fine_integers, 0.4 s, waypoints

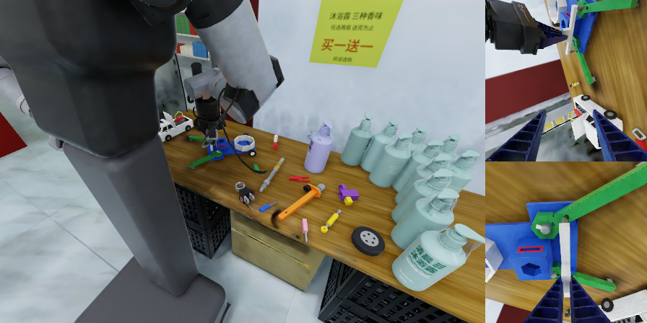R 346 17 78, 20 15 -97, -60 80 0, 10. L 203 145 164, 86 -26 -44, -37 27 -89, 59. Camera -279 -440 585, 69 33 -64, 44 -90 1
34622,1662,7809,-9235,27438,1135,986,20281,14491,16360,-11695,18632,-10353,5851

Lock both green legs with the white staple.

34459,1904,7476,-9294,27415,1178,0,20277,14490,16360,-11675,18661,-10365,5962
